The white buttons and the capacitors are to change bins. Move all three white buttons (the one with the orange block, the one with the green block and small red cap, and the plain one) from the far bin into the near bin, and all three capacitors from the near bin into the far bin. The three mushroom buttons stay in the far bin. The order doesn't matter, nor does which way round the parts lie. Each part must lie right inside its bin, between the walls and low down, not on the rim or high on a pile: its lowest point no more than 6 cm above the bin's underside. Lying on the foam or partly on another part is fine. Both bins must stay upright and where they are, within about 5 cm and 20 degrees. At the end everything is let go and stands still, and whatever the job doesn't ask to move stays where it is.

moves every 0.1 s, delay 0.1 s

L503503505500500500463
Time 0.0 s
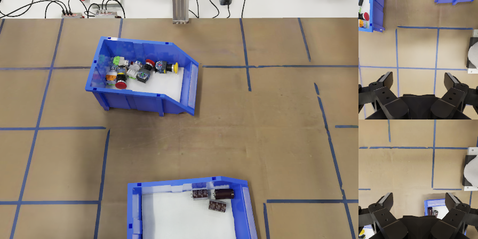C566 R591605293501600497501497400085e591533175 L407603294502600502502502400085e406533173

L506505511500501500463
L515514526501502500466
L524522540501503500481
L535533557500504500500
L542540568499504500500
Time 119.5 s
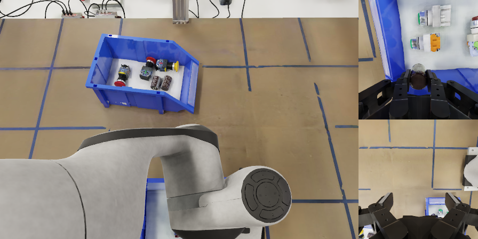C566 R591605293501600497501497400085e591533175 L529671270502599510400501507026e441536236

hold
hold
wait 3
L498493497
L497486494
L495465493
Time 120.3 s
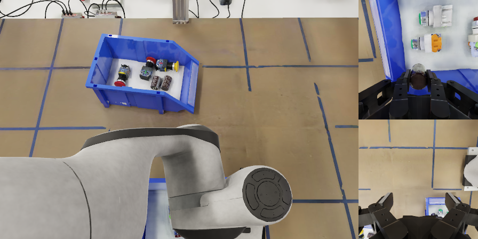C566 R591605293501600497501497400085e591533175 L529672270502600510400501506026e440536235

L492445493499500501490
L478430510
L464422528500501500490
L449438551
L439457566501500500490
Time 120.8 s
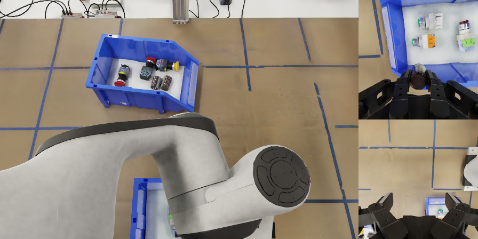C566 R591605293501600497501497400085e591533175 L526652274502600506400501507026e433531230

L435479573
L435494574500500501490
L439501573
L443501571499500501490
L447501572
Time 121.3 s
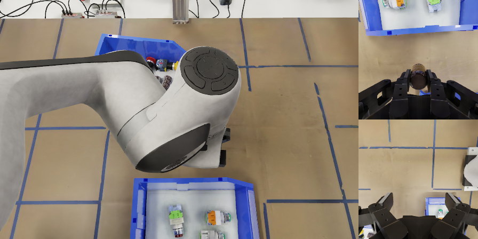C566 R591605293501600497501497400085e591533175 L504646304501600507400501506026e425529231

L451501574498500500490
L454502577
L454503579497500500490
L455504580
L455505580
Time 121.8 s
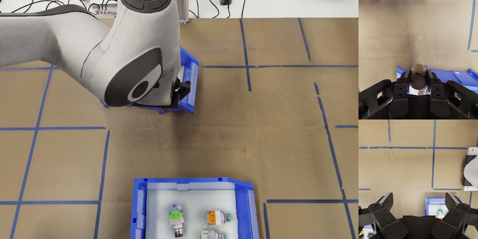C566 R591605293501600497501497400085e591533175 L486646329501600505400501506026e424531239

L455512578497501501490
L454520577
L459541562497500500490
L464560549497500500490
L476573524497500500490
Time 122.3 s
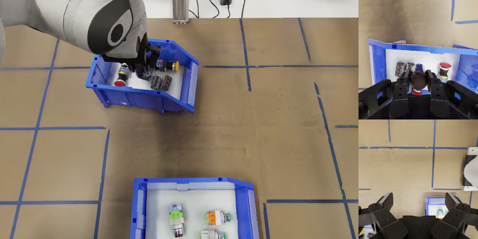C566 R591605293501600497501497400085e591533175 L468652355500600502400500507026e424540255

L487577508
L496565500
L499552498
L499533499
L498519500
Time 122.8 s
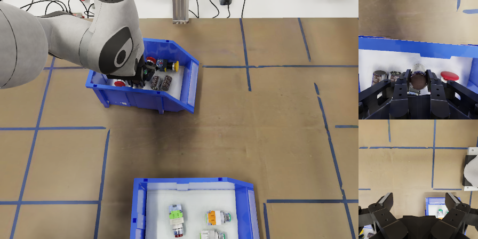C566 R591605293501600497501497400085e591533175 L464679358500600498400500506026e426551268

L498507501
L498500502
L497497502
L497497502
L497497502502501500517
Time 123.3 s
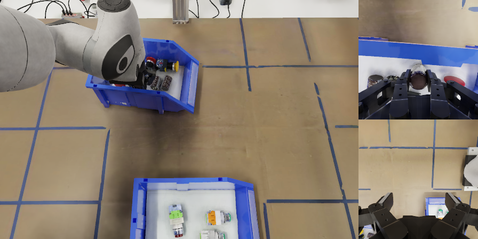C566 R591605293501600497501497400085e591533175 L464683358500600498400500506026e426553270

L497497502502501500517
L497498501502501500517
L496498500501501501510
L496498498
L496499498
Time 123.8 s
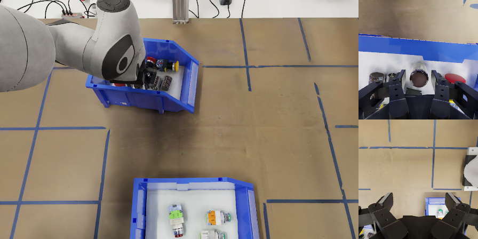C566 R591605293501600497501497400085e591533175 L464683359501600500400501507043e426553270

L496499497
L497498498
L498498498
L500497498
L500498499
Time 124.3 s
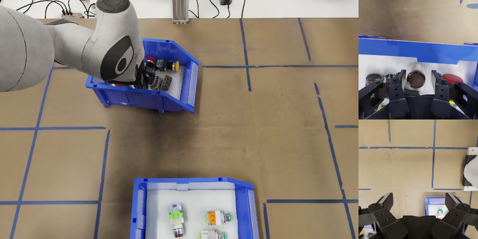C566 R591605293501600497501497400085e591533175 L463683359500600500400500507043e426553270

L501499499
hold
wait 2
L500493498
L500486496
L500465499500499500540
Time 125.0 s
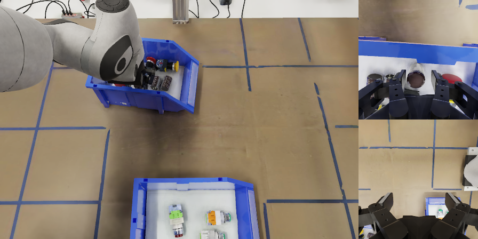C566 R591605293501600497501497400085e591533175 L463682358500600500400500508043e426551269

L500447501500499500540
L500429507499499500540
L501419511499499500527
L502425513499499500514
L503436512
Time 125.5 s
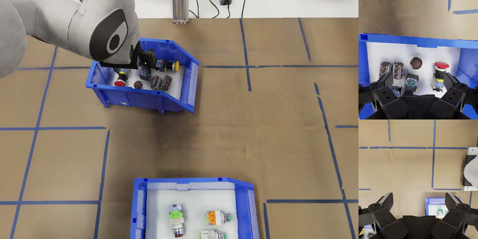C566 R591605293501600497501497400085e591533175 L463658361499600502400499507085e423544262

L504458509
L505475507
L505491505497500498500
L505499504497500498500
L505501503497500498500
